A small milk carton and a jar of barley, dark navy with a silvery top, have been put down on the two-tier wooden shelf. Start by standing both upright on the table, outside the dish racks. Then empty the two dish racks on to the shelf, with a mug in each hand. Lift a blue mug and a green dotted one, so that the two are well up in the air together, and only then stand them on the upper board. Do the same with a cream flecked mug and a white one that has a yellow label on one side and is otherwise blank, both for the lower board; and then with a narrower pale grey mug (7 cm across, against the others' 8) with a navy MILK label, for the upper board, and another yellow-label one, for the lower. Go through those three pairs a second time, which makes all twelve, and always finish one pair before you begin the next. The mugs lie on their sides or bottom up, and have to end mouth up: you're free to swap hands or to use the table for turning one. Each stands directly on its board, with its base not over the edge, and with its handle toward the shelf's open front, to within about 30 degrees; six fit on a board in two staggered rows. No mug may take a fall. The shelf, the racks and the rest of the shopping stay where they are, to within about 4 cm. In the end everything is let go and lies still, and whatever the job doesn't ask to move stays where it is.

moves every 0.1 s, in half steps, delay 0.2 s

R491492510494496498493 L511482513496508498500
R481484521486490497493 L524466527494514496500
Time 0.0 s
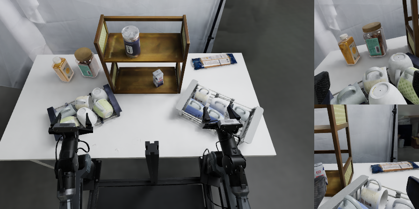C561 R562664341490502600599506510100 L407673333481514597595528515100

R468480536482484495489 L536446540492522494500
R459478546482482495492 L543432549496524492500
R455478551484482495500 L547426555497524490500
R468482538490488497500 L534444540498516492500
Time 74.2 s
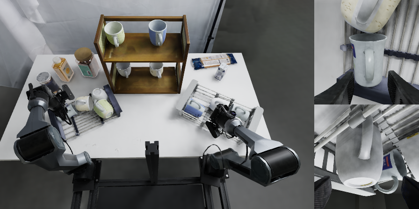C561 R589697339553580529460494591087 L382694349488596525557527422040

R513504491494502492500
R513504491494502492500
R510502493494502494500
R508502492494502494500
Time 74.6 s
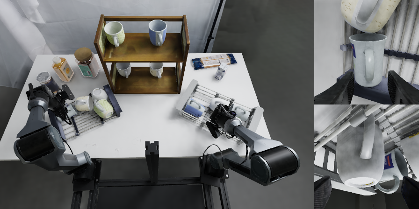C561 R589698339554579528460494592087 L382694349488596525557527422040

R506500494
R504500496
hold
hold
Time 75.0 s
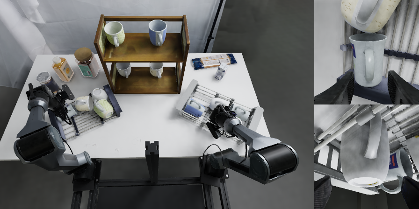C561 R591698338556578526461498592087 L382694349488596525557527422040

hold
R510516505
R520530507500502496500
R525540512
R523538515
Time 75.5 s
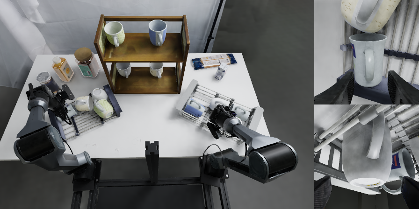C561 R592699338558578525462499592087 L382694349488596525557527422040

R519532517
R513526515
R507516510
R502508506
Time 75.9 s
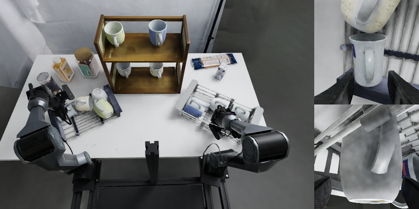C561 R596705339560577523462501593087 L382694349488596525557527422040

R498504504502500502460
R496504504500500502460
R496504502500500502460
R496504502500500502460
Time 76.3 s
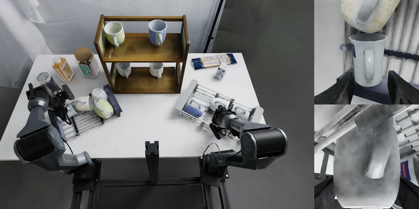C561 R597706340560577524462500593074 L382694349488596525557527422040

R496502502500500502460
R498484504502504502490
R500466506502506502490
R500434506508512504490
